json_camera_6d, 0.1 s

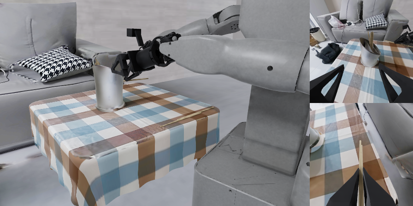R -151 -129 1216, -61 79 -6, -38 -22 90, 9. L -105 -120 773, -74 17 65, 61 -23 76, 89. Camera 329, 0 -94 -33
{"right": {"position": [-0.151, -0.129, 1.216], "rotation": [-0.700, -0.569, -0.431, -0.376, -0.219, 0.900], "gripper": 0.009}, "left": {"position": [-0.105, -0.120, 0.773], "rotation": [-0.277, -0.958, -0.073, 0.608, -0.234, 0.759], "gripper": 0.089}}

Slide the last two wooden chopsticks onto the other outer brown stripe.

{"right": {"position": [-0.161, -0.124, 1.235], "rotation": [-0.706, -0.559, -0.434, -0.379, -0.220, 0.899], "gripper": 0.000}, "left": {"position": [-0.105, -0.120, 0.773], "rotation": [-0.277, -0.958, -0.073, 0.608, -0.234, 0.759], "gripper": 0.089}}
